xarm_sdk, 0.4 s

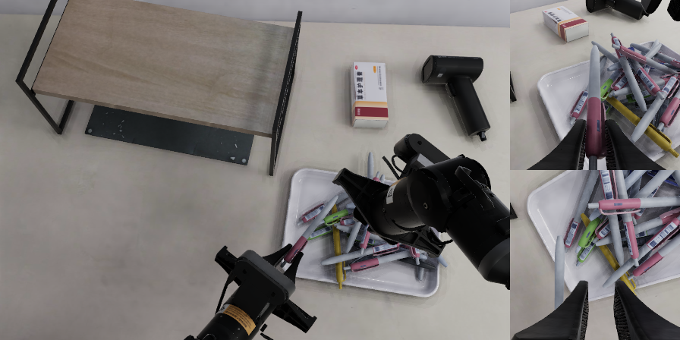R 299 -150 159, 16 18 -97, -52 -82 -24, 19. L 251 -44 102, 75 -53 -40, -58 -81 -2, 13. Camera 81 0 877, 37 2 -93, 5 -100 0
right.set_servo_cartesian([298.9, -150.3, 158.5, -166.2, -2.3, -33.2])
right.set_gripper_position(163)
left.set_servo_cartesian([251.0, -44.1, 101.6, -177.9, -66.1, -37.4])
left.set_gripper_position(114)

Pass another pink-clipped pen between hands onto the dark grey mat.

right.set_servo_cartesian([311.1, -166.9, 144.3, -165.8, -12.3, -6.8])
right.set_gripper_position(169)
left.set_servo_cartesian([288.3, 84.6, 91.0, -180.2, -61.7, -21.5])
left.set_gripper_position(0)
